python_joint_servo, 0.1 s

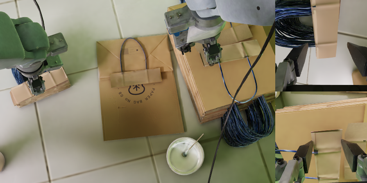R joints 40 81 -127 75 60 -19 -42, 482 -198 219, -9 -17 -98, 97 19 -12, 47. L joints -30 -72 130 -78 -89 32 8, 458 279 127, 2 19 -98, -92 -39 -9, 62. Camera 121 1 1194, 27 -1 -96, -4 -100 0
right.servo_j([0.691, 1.413, -2.224, 1.316, 1.042, -0.335, -0.737])
right.gripper.move(0.047)
left.servo_j([-0.529, -1.250, 2.267, -1.359, -1.555, 0.559, 0.148])
left.gripper.move(0.062)

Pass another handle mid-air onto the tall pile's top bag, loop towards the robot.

right.servo_j([0.628, 1.394, -2.175, 1.274, 0.916, -0.339, -0.791])
right.gripper.move(0.040)
left.servo_j([-0.539, -1.275, 2.304, -1.359, -1.597, 0.528, 0.145])
